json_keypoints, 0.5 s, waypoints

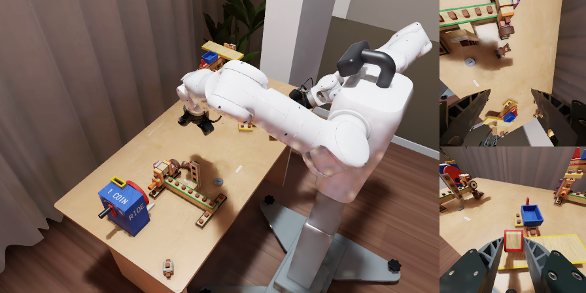R 336 -241 107, 69 41 -59, 49 -87 -3, 30. L 492 99 221, 22 -31 -92, 93 -23 30, 75. Camera -79 816 1036, 39 -58 -71, -83 -56 0
{"right": {"points": [253.0, -290.4, 177.8, 323.7, -219.1, 107.3, 348.5, -263.0, 105.8]}, "left": {"points": [465.3, 136.0, 331.8, 536.2, 88.0, 235.1, 447.8, 110.1, 206.5]}}

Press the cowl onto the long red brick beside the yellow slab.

{"right": {"points": [203.7, -352.1, 146.9, 275.8, -291.7, 71.7, 286.9, -308.2, 71.8]}, "left": {"points": [465.3, 136.2, 331.9, 536.5, 87.9, 235.5, 447.8, 110.2, 206.5]}}
